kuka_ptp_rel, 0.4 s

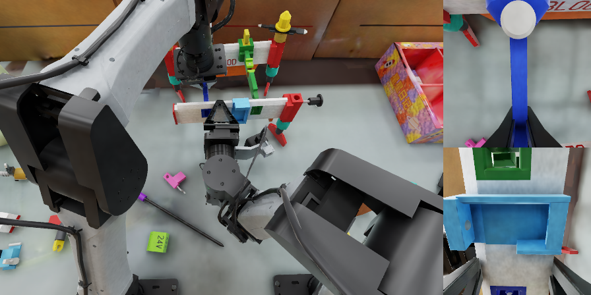R joints 47 107 28 79 48 93, 357 3 146, 100 -1 0, 0 5 -100, 62. L joints -21 125 123 -76 -2 -25, 439 36 154, 21 -5 -98, 7 -100 6, 10. Camera 80 6 553, 43 -1 -90, -3 -100 0

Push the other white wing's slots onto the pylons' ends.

R: GRIP(21.4)
L: PTP_REL {A1 -0.05, A2 -0.13, A3 -0.27, A4 0.11, A5 -0.01, A6 -0.08}
L: GRIP(0.0)
